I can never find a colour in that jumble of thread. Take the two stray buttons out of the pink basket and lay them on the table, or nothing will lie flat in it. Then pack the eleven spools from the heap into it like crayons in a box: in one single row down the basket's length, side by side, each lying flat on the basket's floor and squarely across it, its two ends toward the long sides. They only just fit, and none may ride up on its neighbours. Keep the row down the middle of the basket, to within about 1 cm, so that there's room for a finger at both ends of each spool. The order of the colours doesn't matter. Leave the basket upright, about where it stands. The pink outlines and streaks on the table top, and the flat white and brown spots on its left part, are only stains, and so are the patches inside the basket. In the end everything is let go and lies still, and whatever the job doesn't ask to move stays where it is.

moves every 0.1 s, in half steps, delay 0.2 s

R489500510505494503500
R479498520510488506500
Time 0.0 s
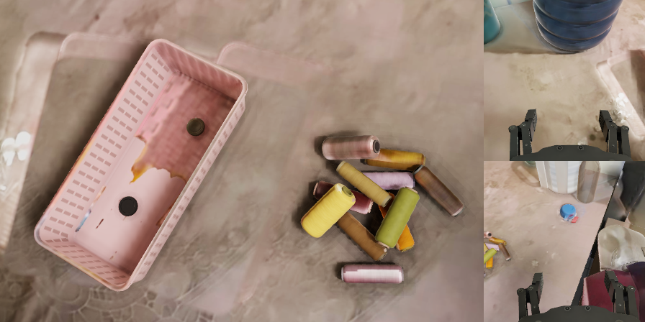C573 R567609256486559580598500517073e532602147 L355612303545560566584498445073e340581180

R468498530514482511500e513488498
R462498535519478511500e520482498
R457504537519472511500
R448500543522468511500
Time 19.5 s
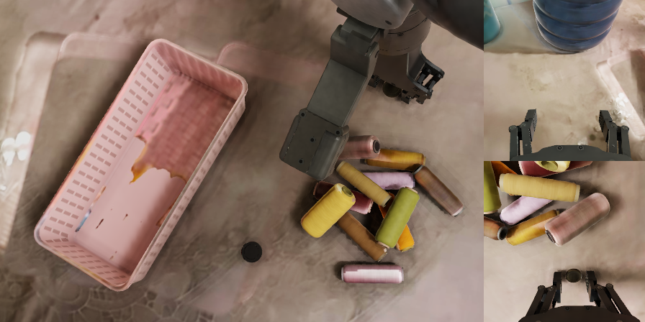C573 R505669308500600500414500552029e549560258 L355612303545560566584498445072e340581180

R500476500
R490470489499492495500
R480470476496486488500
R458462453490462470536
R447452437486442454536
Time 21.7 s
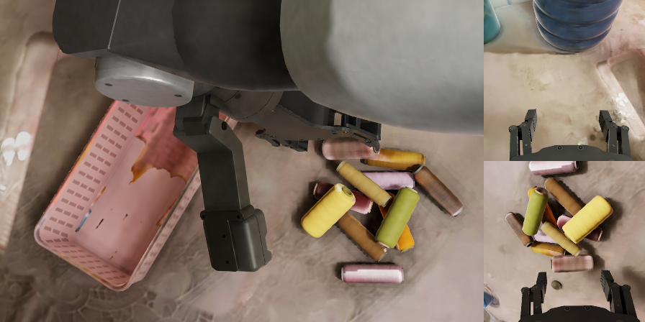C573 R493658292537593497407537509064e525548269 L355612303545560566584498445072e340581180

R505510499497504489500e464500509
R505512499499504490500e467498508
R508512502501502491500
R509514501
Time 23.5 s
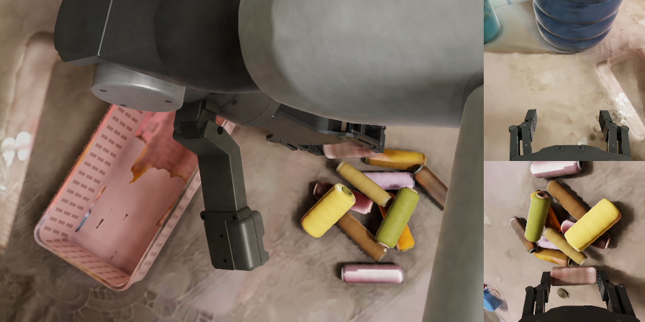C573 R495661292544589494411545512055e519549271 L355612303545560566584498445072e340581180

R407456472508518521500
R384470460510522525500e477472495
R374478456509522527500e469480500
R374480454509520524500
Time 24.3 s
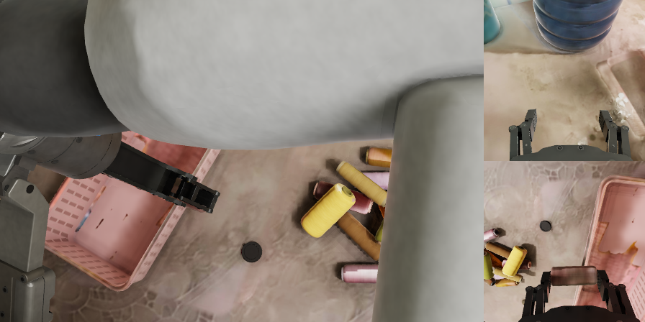C573 R455647278516599496410516541055e512542270 L355612303545560566584498445072e340581180

R416490465505514519500e484534511
R451504477503506511500e489536510
R473518483
R491512492
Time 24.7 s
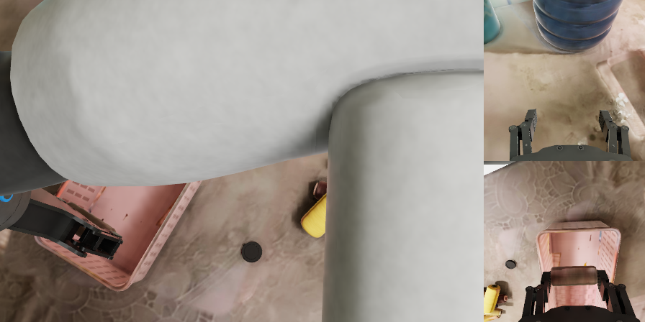C573 R436645271501600501414501552055e508546272 L355612303545560566584498445072e340581180

R498504496
hold
hold
R500510500
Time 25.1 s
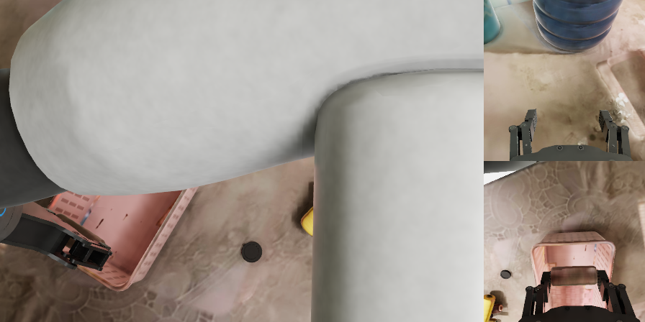C573 R434647270500600500414500552055e506549273 L355612303545560566584498445072e340581180

R500520500
R500544500
R499562497
R502564497e498564508
R500558496e501564505
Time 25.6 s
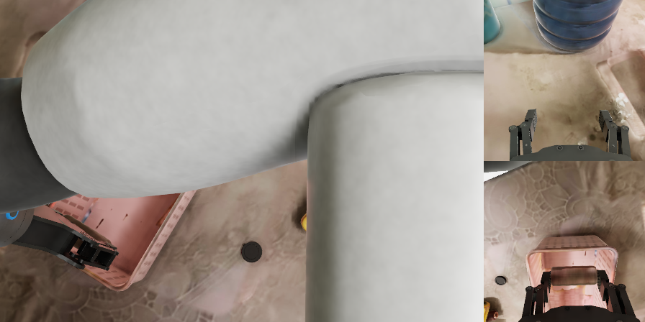C573 R434653270500600501414499551055e505553273 L355612303545560566584498445072e340581180

R500544493
R500534496
R498522496
R498516492
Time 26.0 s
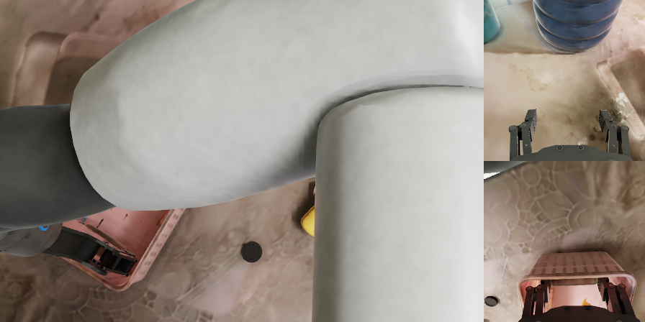C573 R434663270500600500414500551055e505563274 L355612303545560566584498445072e340581180

R499508495498500499514
R499502497498502499505
hold
Re504510500
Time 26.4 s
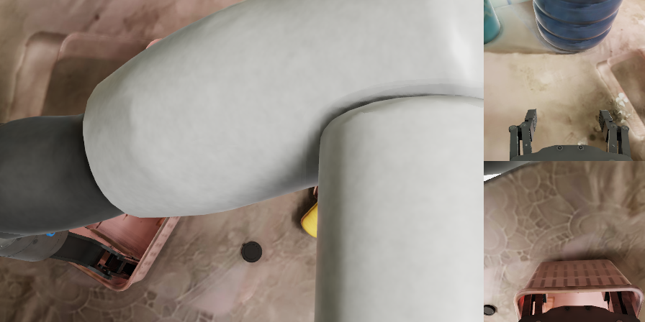C573 R434666269501600500414500552060e505567274 L355612303545560566584498445072e340581180

Re504510500
hold
hold
hold
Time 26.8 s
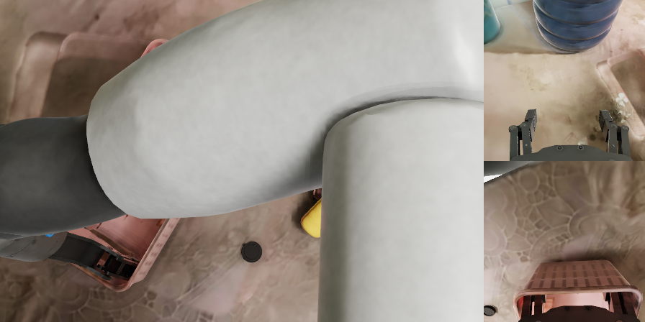C573 R434666269501600500415501552060e505568274 L355612303545560566584498445072e340581180

hold
hold
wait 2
R500488500
R500478500
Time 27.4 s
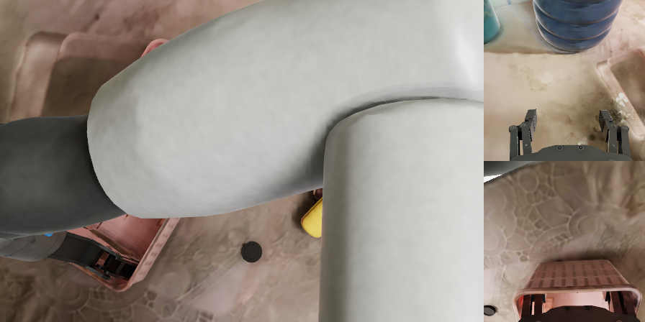C573 R433666269500600500415500552060e505568274 L355612303545560566584498445072e340581180

R500446500
R501420498
R511420505502496501500
R525432506501494498500
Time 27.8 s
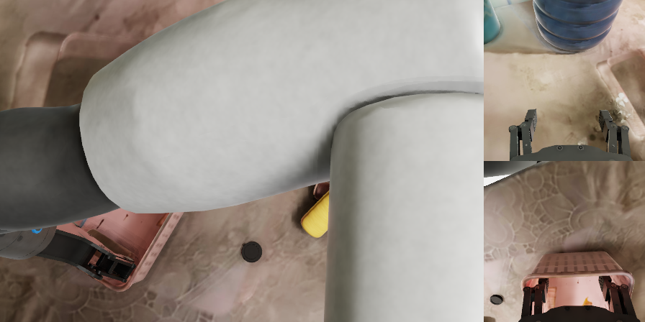C573 R434659269501600499415501552060e507564274 L355612303545560566584498445072e340581180

R550462507501470487500
R566486507504446479500
R600504512503432472505e501430487
R624510515504424467505e509426482
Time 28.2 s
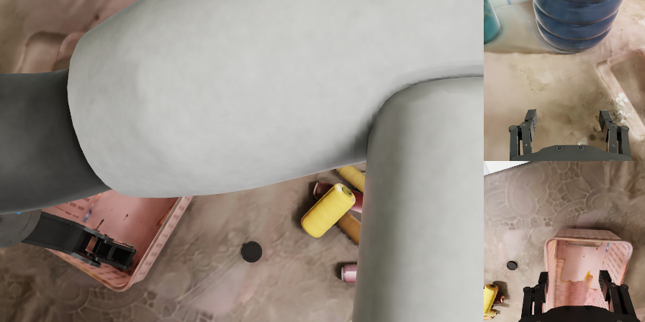C573 R441647270506600500408506538060e511554273 L355612303545560566584498445072e340581180

R636510519506422464500
R634510514503422464500
R624510512502426466500
R616510510501430468500
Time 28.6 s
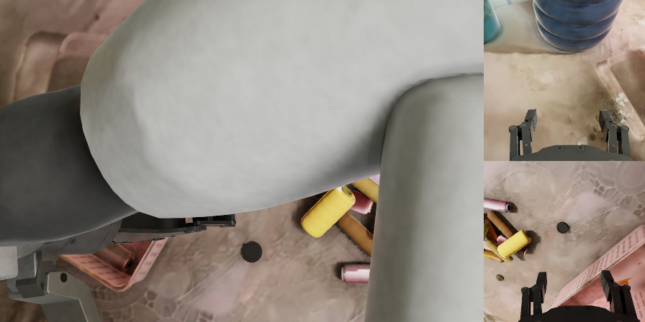C573 R464649273525596513405527483064e513542270 L355612303545560566584498445072e340581180

R585520503500452477500
R559530499499474486500
R532534498500488493500
R516534493
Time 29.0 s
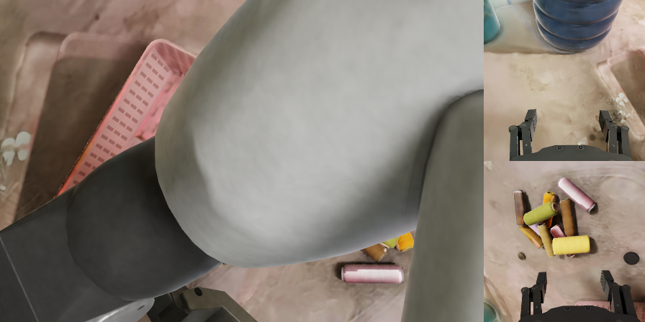C573 R484652276534590527427544447064e515537268 L355612303545560566584498445072e340581180

R506520494
R504506498e508510502
Re509506501
hold
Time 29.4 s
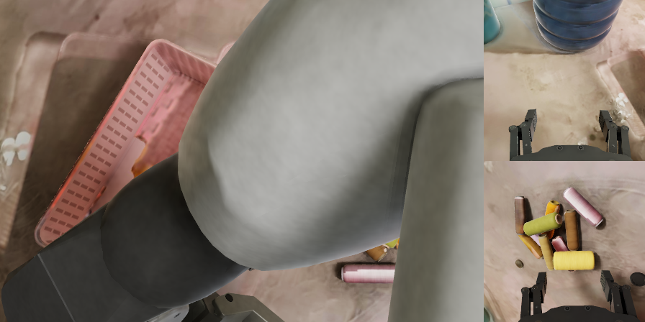C573 R487657275535589528430545445064e515540269 L355612303545560566584498445072e340581180

hold
hold
R503508502499498502500
R505514503
R511518502
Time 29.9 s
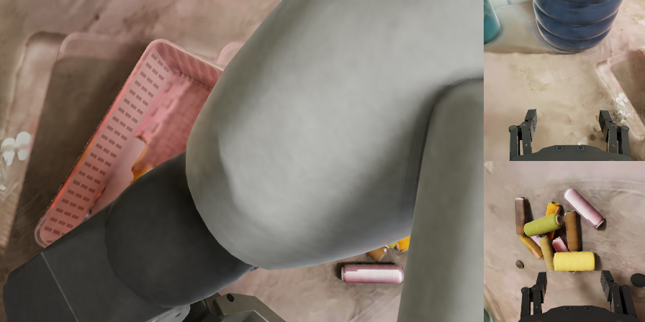C573 R487657276535589528430545445064e516541270 L355612303545560566584498445072e340581180

R510518503497502501500e521524504
R508512502e522524502
R506512501
R505516503
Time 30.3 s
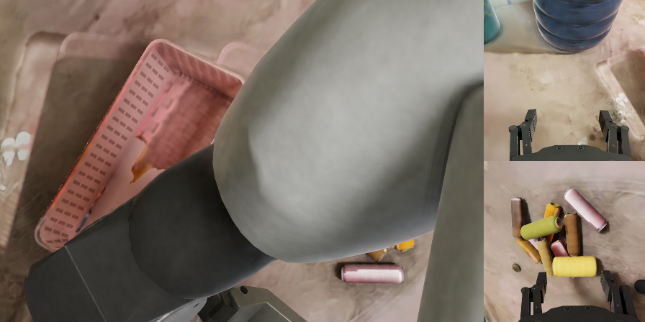C573 R488660276534590528430544444064e518544270 L355612303545560566584498445072e340581180

R506512501
R506512501
R508514502e515524502
R507510500500500500484e516522500
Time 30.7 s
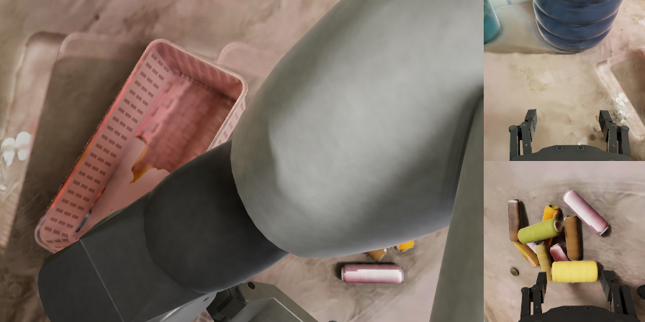C573 R489663277534590527429544444064e519546270 L355612303545560566584498445072e340581180

R502506497498500499484
R500502500500500500490
R500500500500500500494
R500500500500500500494
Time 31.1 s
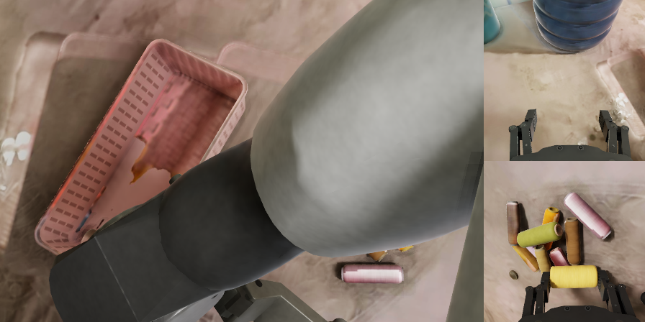C573 R490664277534590527430544444055e521549271 L355612303545560566584498445072e340581180

R501500498500500500494
R501500498500500500504
R497488498
R493474496
R482468499
R474468501
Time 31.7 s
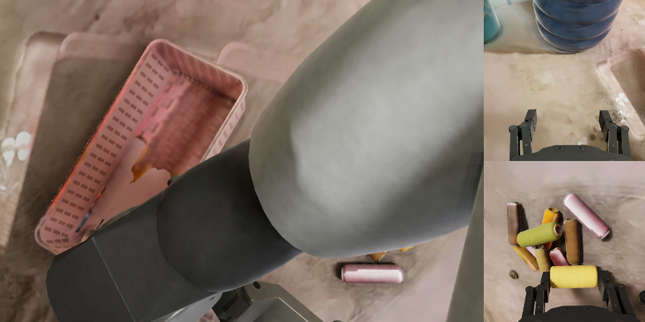C573 R489663277534590527430544444055e521548271 L355612303545560566584498445072e340581180

R455472501501524510500
R441474501499548521500
R406464504499566528500e483490501
R381456503499578532500e470490503
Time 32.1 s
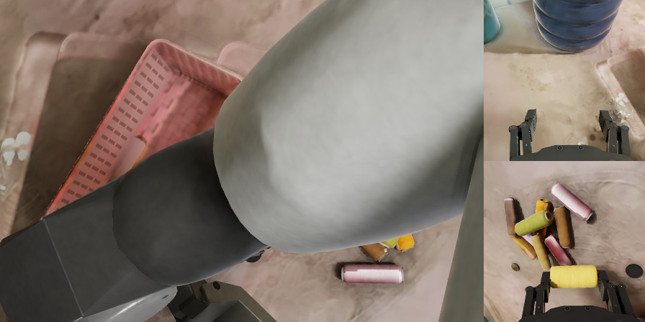C573 R483657276533592522421540453055e519546270 L355612303545560566584498445072e340581180

R367450508503580534500
R370450505501580533500
R378456501499576532500
R386460499499572532500
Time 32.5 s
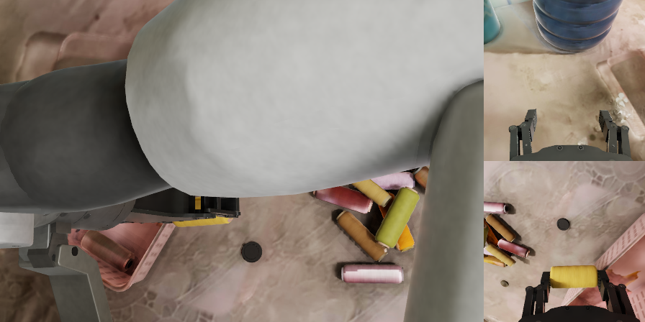C573 R459649275519598506402519507055e516546271 L355612303545560566584498445072e340581180

R419482498498550522500e482506503
R450502498497528512500e480500502
R479520504500512504500
R490530501
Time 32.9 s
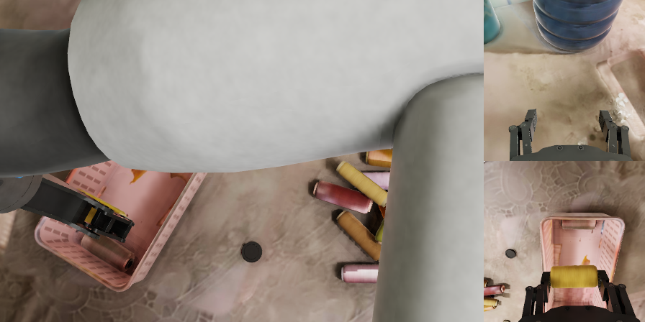C573 R439643275501600500413501548055e513550272 L355612303545560566584498445072e340581180

R499522497
R501508498
hold
hold
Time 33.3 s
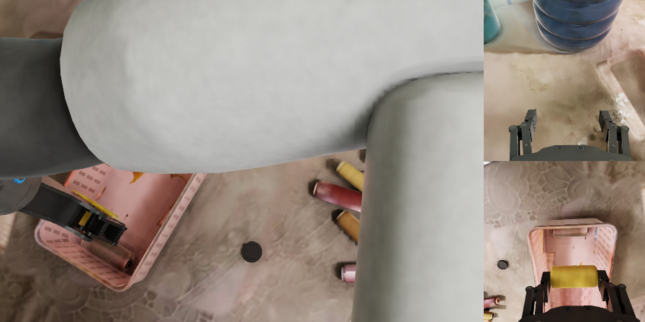C573 R437647275500600500414500551055e511552273 L355612303545560566584498445072e340581180

R500512500
R500522500
R503544499
R503564499
R505566496
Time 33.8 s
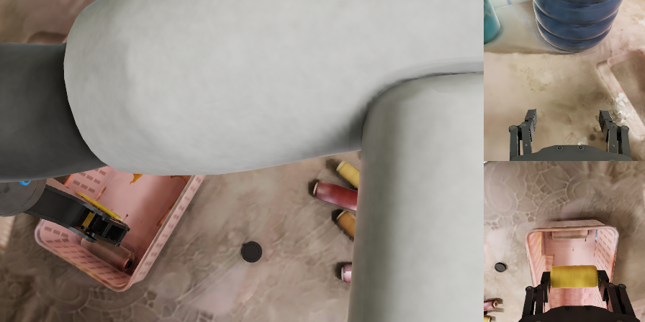C573 R437650275499600500414500551055e510554273 L355612303545560566584498445072e340581180

R502558497
R501544498e499546502
R502534497e504544500
R498520492
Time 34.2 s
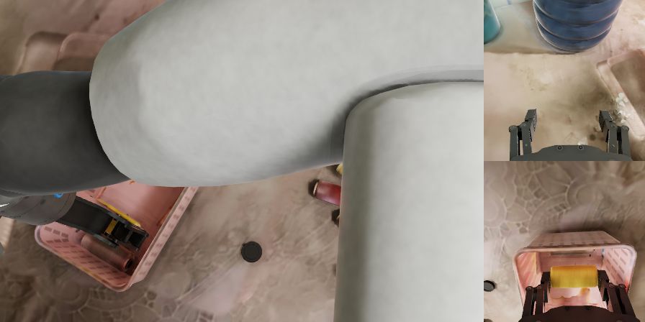C573 R437662276500600500414500551055e508560274 L355612303545560566584498445072e340581180

R495512492
R498508496501502498514
R499504497501502498505
Re505512499
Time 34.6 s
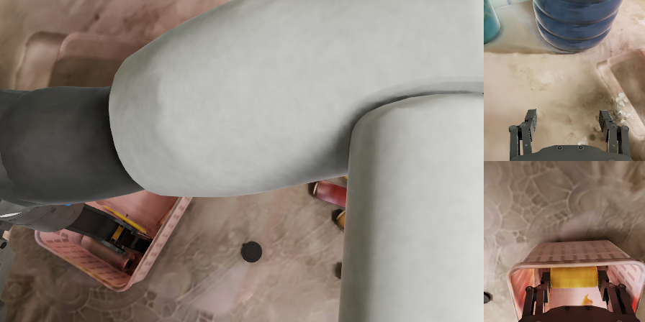C573 R437666274500600500414500552056e508566274 L355612303545560566584498445072e340581180

Re507512500
hold
hold
hold
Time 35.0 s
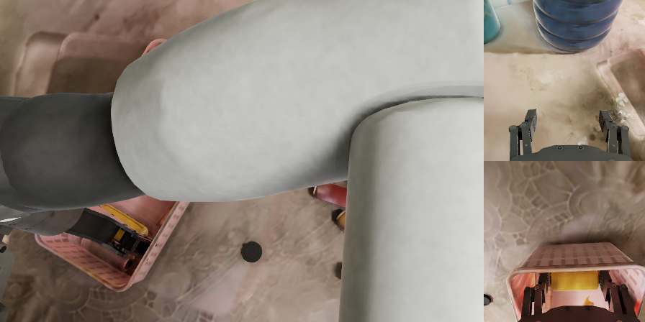C573 R437667274501600500415500552060e508567274 L355612303545560566584498445072e340581180

hold
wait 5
R500488500
R501476498
R500444500
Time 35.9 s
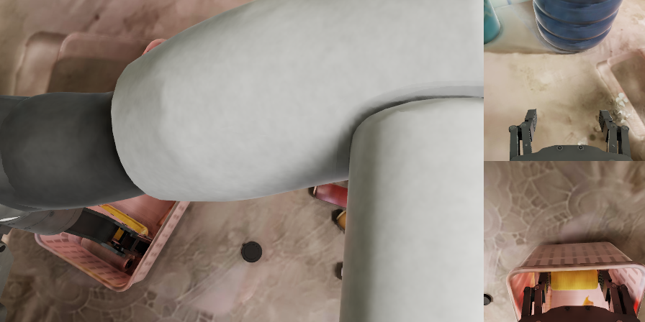C573 R437666274501600500415500552060e509567274 L355612303545560566584498445072e340581180

R500418500
R512420500
R527432498502496501500
R562468491500484500500
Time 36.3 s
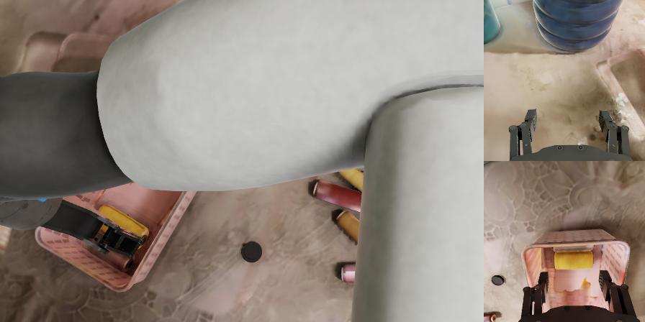C573 R437654274501600500415501552060e512561274 L355612303545560566584498445072e340581180

R587498485500474500500
R614518478501472498505e591462469
R626522474500472500505e597460456
R633524473499472497500
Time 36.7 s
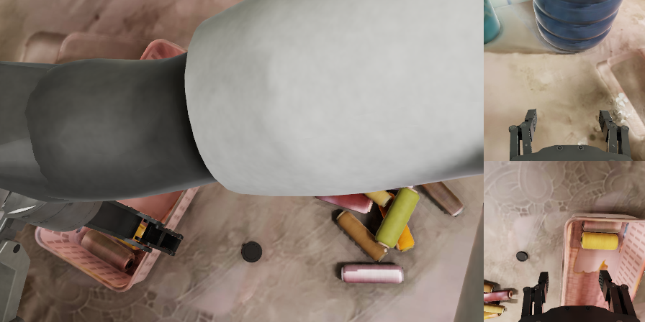C573 R451649272500600500409500541061e525554270 L355612303545560566584498445072e340581180

R632526472499472497500
R628526470498472499500
R628524470498474499500
R607522474498478499500
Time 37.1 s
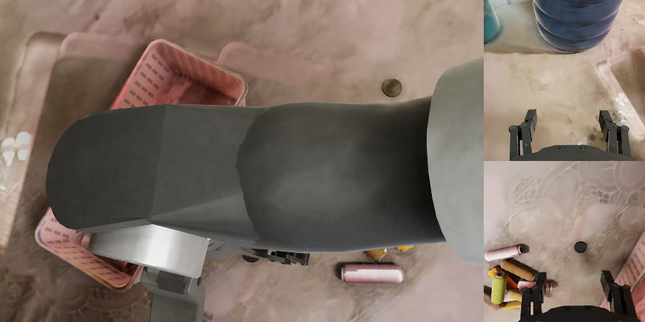C573 R477654267499600501402499519064e545549259 L355612303545560566584498445072e340581180

R587520476498480499500e573526423
R552522485498490499500e552542450
R519528488
R504516498
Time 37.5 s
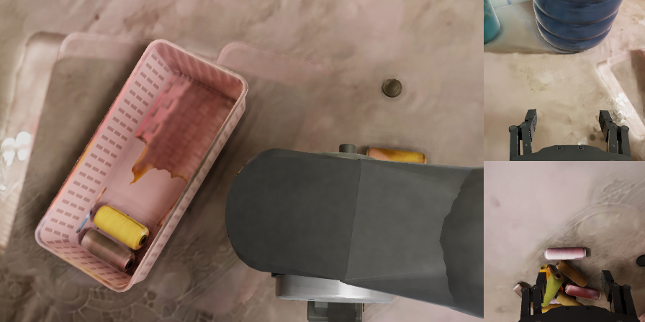C573 R497658263500600501400500503064e560549245 L355612303545560566584498445072e340581180

R504506498
hold
hold
hold
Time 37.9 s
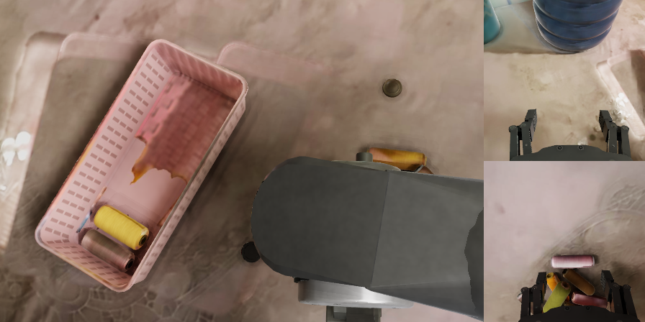C573 R499661263500600500400500503064e562553243 L355612303545560566584498445072e340581180

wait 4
R500506500
R500512500
R499518497
R499518497e507534497
R499520497e508538495
R496518500
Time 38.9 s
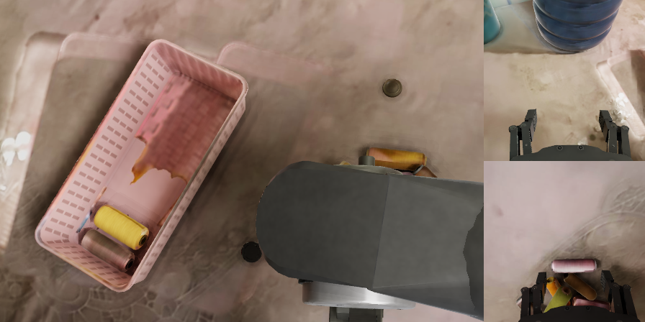C573 R499664262500600500400500503064e562554243 L355612303545560566584498445072e340581180

R497516501
R497514501
R498510499500500500484
R498504499500500500484e505516496
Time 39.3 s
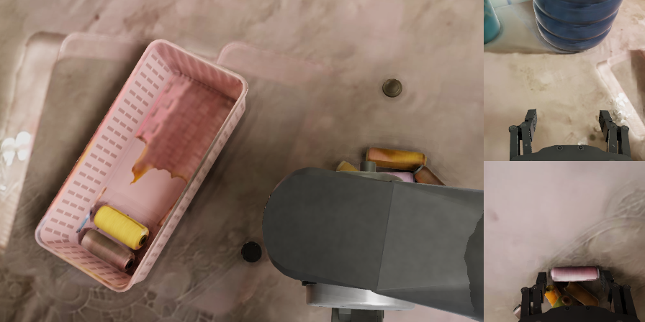C573 R499667262500600500400500503064e563559243 L355612303545560566584498445072e340581180

R498502499500500500490e506514494
R498500499500500500495
R498500499500500500495
R498500499500500500495
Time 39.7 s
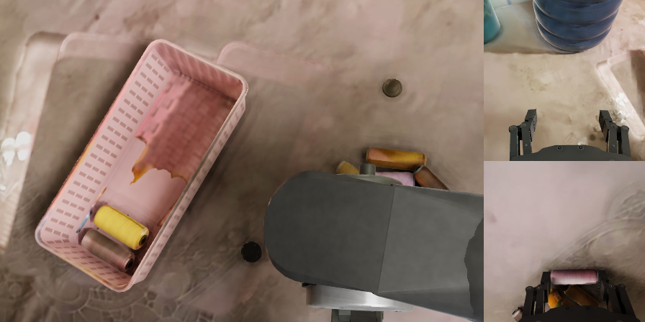C573 R499668262500600500400500503055e564561242 L355612303545560566584498445072e340581180

R500486500500500500505
R500472500
R489466507
R477468512
R444470520502510501500
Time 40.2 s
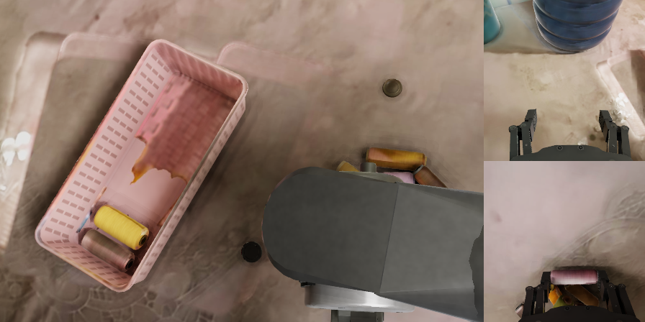C573 R499665262500600499400500503055e563560243 L355612303545560566584498445072e340581180

R415468528502522501500
R390464534502526501500
R378462538502528501500
R371462539502528501500e392492582
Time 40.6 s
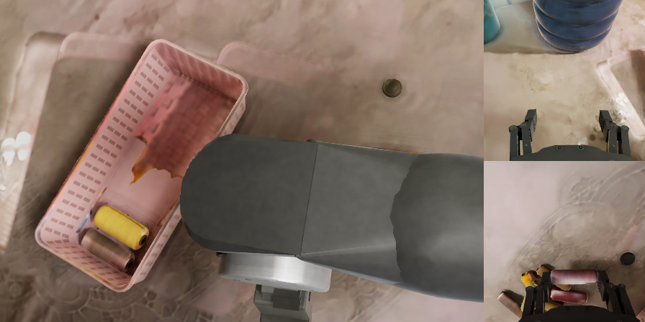C573 R486659266500600500401500515055e555559252 L355612303545560566584498445072e340581180

R371462539502528501500e386486571
R373460542502526501500
R375458541502526501500
R397468531502524501500
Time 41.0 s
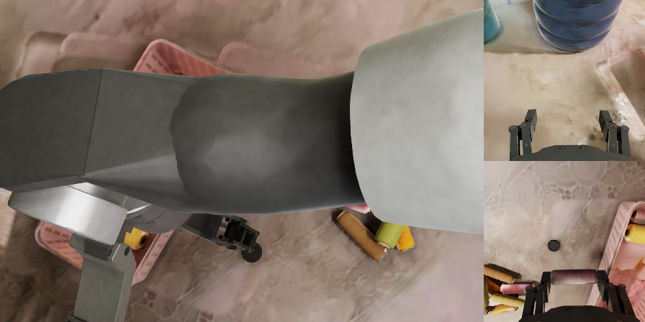C573 R461652273500600500407501536055e535558267 L355612303545560566584498445072e340581180

R418476523499520502500e421478518
R452498513499512502500e445474509
R479512515
R498514503
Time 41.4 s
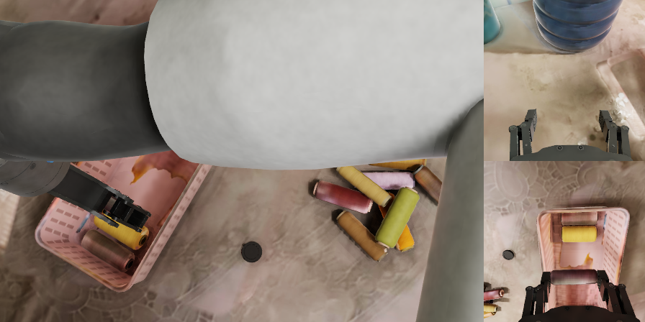C573 R441646278499600499414500551055e518557273 L355612303545560566584498445072e340581180

R498504499
hold
hold
R500512500
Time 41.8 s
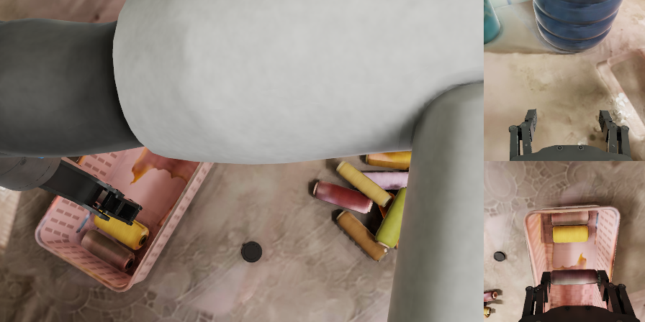C573 R440648279499600500414499552055e515556273 L355612303545560566584498445072e340581180

R502524501
R503548502
R502566501e484528504
R504566498e484530504
R505554496
